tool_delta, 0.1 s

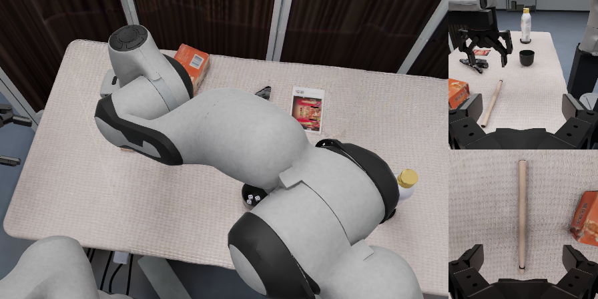R -165 911 497, 0 100 0, 15 0 99, 85. L -429 814 410, 94 34 -6, -6 -1 -100, 85. Camera 1059, 0 90 43, 100 0 0

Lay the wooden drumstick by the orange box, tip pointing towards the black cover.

R499499498500500500499 L500500500500500500501
